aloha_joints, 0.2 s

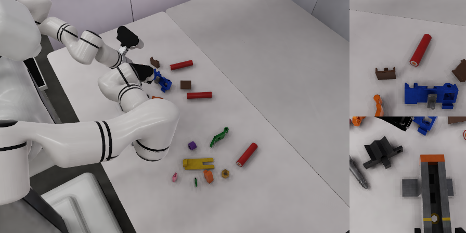R joints 69 100 -149 -87 -127 -65 223, 326 2 90, 23 19 -96, 72 -69 4, 50. L joints -35 -103 134 93 171 78 -259, 418 183 82, 55 11 -83, 20 -98 0, 29. Camera 115 -540 935, 29 50 -82, 86 -51 0
[-0.617, -1.806, 2.342, 1.621, 2.986, 1.363, -4.527, 0.47, 1.207, 1.754, -2.596, -1.520, -2.215, -1.135, 3.889, 0.79]

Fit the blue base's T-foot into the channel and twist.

[-0.675, -1.759, 2.419, 1.616, 2.936, 1.347, -4.623, 0.45, 1.179, 1.710, -2.636, -1.725, -2.348, -1.221, 4.060, 0.77]
